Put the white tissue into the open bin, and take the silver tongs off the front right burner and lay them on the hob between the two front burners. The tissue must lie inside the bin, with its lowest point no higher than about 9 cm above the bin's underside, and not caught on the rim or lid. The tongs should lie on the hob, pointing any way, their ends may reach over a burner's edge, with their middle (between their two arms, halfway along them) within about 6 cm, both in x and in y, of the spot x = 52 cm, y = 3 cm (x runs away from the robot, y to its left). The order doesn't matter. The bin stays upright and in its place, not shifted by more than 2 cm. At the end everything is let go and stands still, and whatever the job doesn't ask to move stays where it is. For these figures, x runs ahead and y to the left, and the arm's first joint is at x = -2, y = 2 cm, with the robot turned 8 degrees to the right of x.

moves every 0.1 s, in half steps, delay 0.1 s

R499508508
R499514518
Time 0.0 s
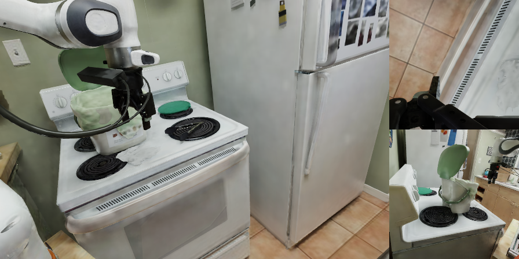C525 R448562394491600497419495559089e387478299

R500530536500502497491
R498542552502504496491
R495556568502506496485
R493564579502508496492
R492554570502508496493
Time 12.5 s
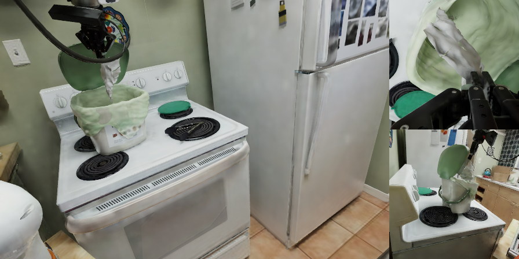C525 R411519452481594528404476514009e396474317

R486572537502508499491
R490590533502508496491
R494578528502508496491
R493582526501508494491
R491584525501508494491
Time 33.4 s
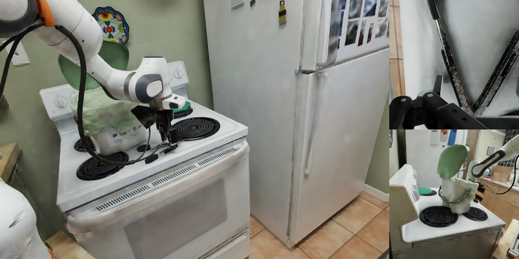C525 R458607442495600507449492586089e415481346

R501504512
R505500509
R503498508
R503498508
R503498508
R503498508
R503498508
R505498506
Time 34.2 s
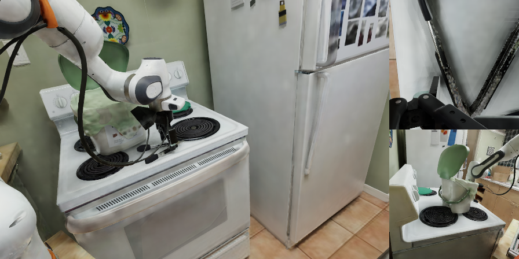C525 R458607443495600507450491586088e415481347

R504498505
hold
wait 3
R502490499
R502478499
R500456497
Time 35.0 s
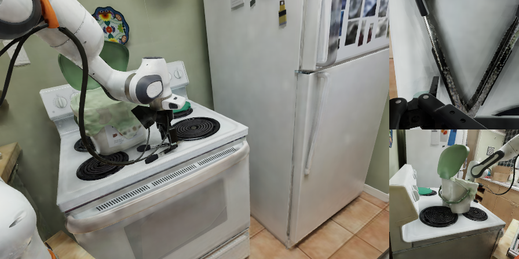C525 R458607444496600508450491586088e415481347

R498436494
R499406486
R501384479
R507374469
R515376460
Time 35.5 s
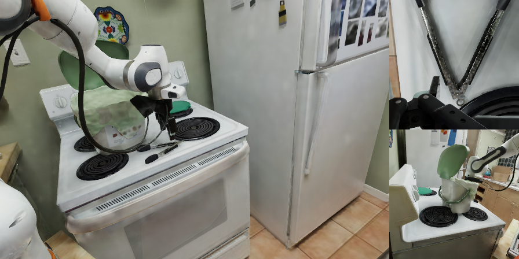C525 R459593446495600509450490586088e413480343

R520394454
R523412454
R516438459
R513456465
R508474471497494500500
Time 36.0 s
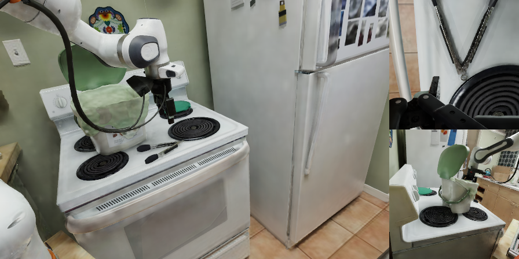C525 R462578442496600509452490587088e410477336

R506484475497494500500
R504488476497494500500
R504490476497494500500
R504490476497494500500
R504490476497494500500
R504490476497494500500
R503490478497494500500
R502490480
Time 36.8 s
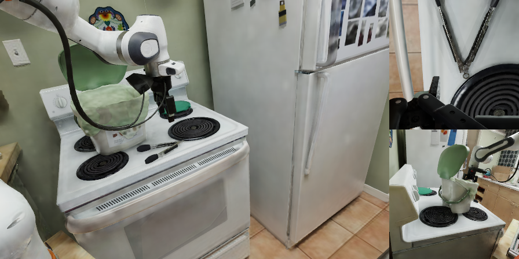C525 R462577441496600508451491587088e409477335

R502492486
R500496490
R500498490
R498498491
R498498491
R498498491
R498498491
R498498491
R499498493
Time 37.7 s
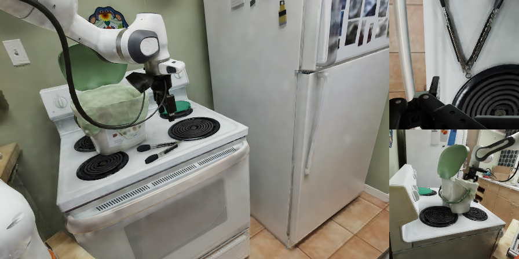C525 R463576440496600508450491586088e409477334

R499500493
R501502494
R499502496
R499504496
R499504496
R499504496
R499504496
R499504496
R499502496
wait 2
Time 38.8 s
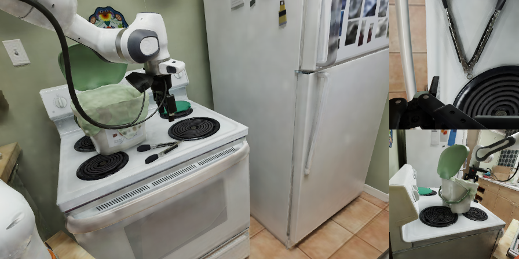C525 R463576439496600507450491586088e409476334

hold
hold
hold
hold
hold
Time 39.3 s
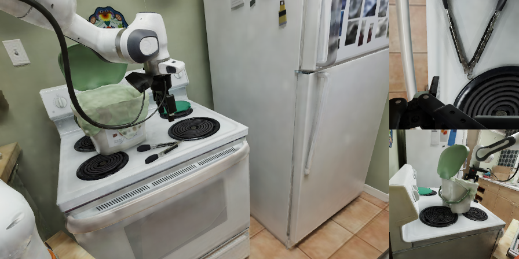C525 R462576439496600507450491586088e408476334

hold
hold
hold
hold
hold
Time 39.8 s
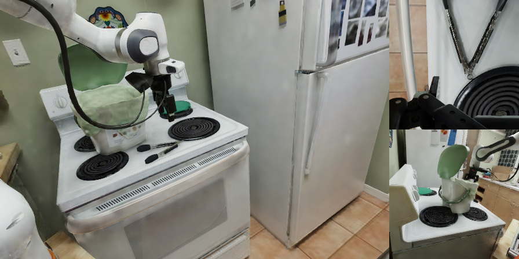C525 R462576439496600507450491586088e408476334

done
